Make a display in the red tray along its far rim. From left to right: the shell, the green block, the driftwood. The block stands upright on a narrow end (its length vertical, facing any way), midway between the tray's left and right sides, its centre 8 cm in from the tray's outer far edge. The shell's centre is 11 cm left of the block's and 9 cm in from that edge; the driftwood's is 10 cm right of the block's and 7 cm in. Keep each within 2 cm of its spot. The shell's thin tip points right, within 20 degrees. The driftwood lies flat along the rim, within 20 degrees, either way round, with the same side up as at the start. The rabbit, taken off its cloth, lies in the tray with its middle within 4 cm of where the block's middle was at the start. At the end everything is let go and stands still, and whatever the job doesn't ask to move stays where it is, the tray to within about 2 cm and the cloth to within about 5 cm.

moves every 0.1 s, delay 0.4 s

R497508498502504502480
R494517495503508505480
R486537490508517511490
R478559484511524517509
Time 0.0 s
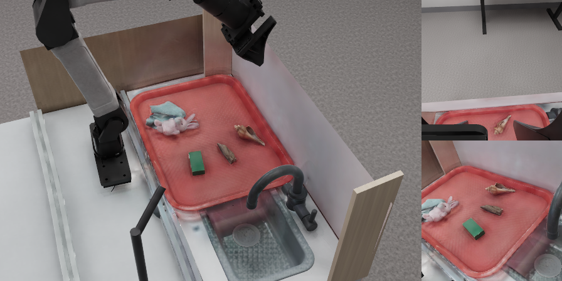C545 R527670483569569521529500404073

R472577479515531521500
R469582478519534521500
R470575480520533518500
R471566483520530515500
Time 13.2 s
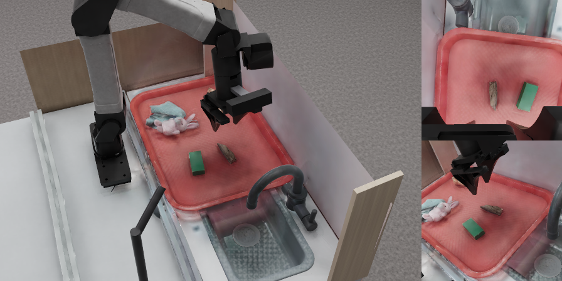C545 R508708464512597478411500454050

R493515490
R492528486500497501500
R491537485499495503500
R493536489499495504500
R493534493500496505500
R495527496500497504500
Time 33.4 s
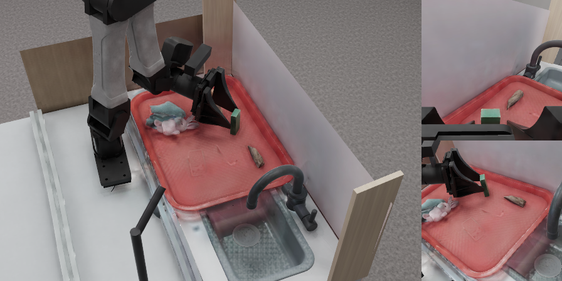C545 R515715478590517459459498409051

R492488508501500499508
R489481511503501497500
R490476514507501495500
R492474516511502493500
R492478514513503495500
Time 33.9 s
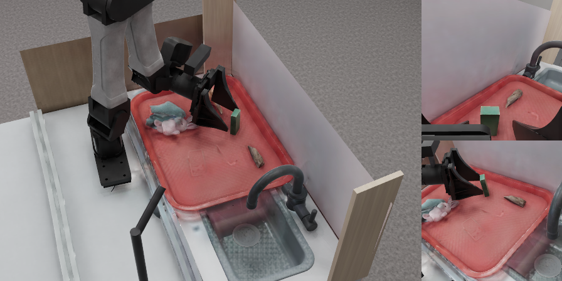C545 R514715478590518460460493408069

R493482513515502497500
R493484514520502500500
R491486515521501505500
R483489517524500513500
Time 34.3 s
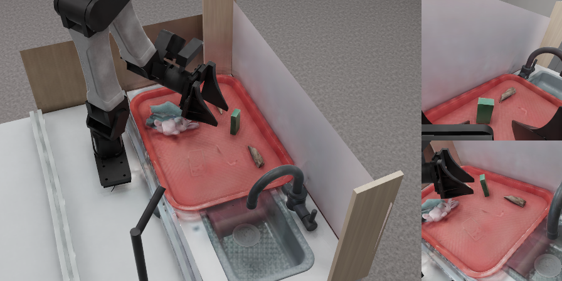C545 R507712479589521460463484409068

R475492518527499519500
R466494519529498526500
R459497519529497532500
R454498518527497537500
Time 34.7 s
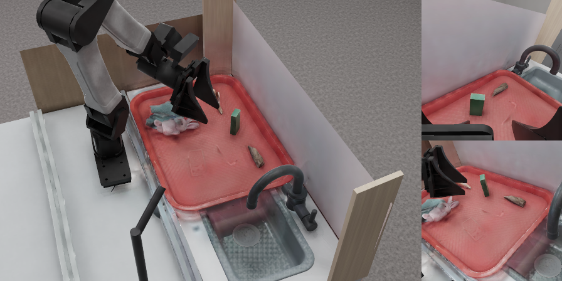C545 R501708477586530459462483409068

R450499517525496540500
R453499516522496538500
R456498515520494535500
R466497514516494528500
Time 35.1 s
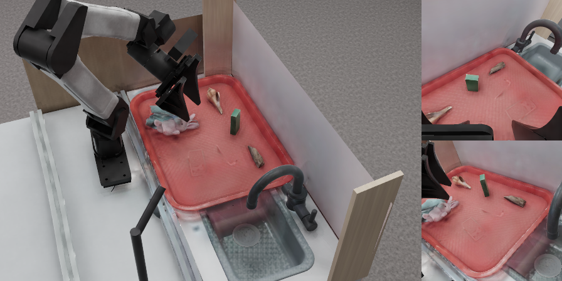C545 R490706476573560468467490406068

R474495513513494521500
R485494513510496512500
R493493511507497506500
R499492509506499502500
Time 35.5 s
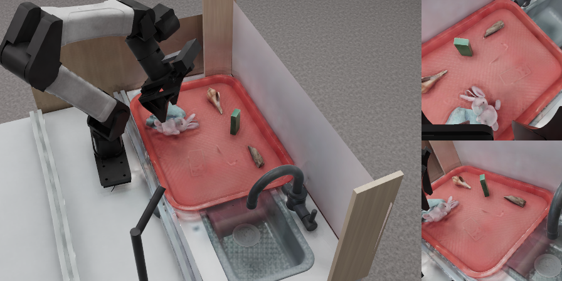C545 R476708476545587480470494405068

R502492507504500501500
R503492505504500500500
R503492504503500500500
R502494503
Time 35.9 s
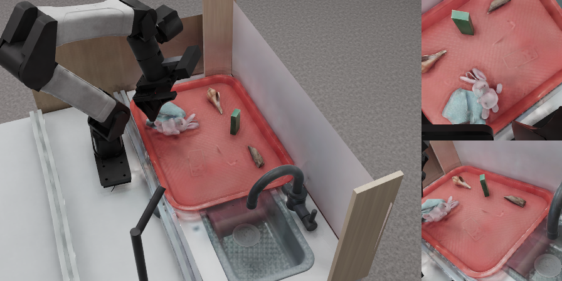C545 R470708478533594488474497403068

R501496502
R501499501
hold
hold
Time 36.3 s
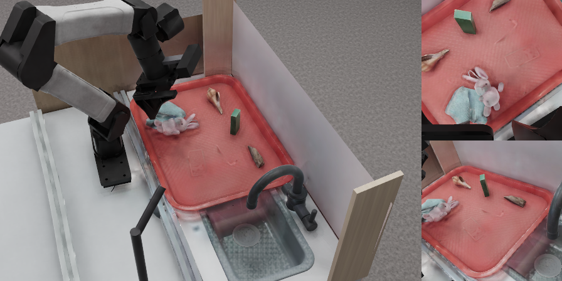C545 R470707479531594490475499403068

R503508495500501499500
R505517491500502499500
R509528490500502500500
R507537488497501503500
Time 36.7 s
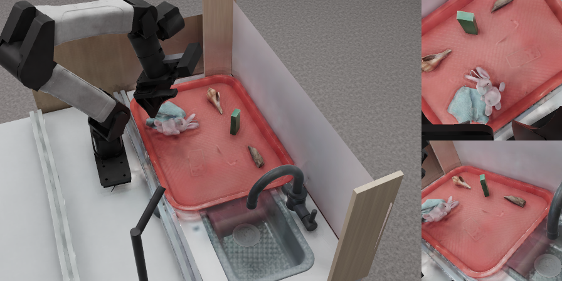C545 R471706479531595491475499403068

R504537490496500504500
R501534491496498505500
R499529493496498505500
R499525494497498505500
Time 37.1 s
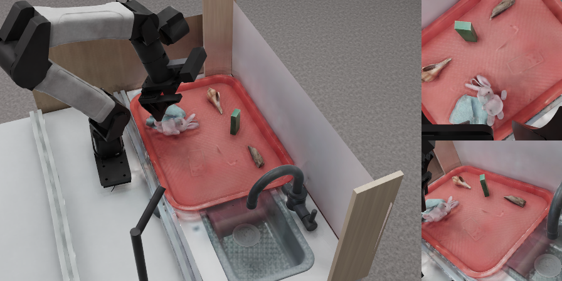C545 R475710479535593493471504404068

R496520494497499504500
R493516494497499504500
R491513494497499504500
R492512495498499503500
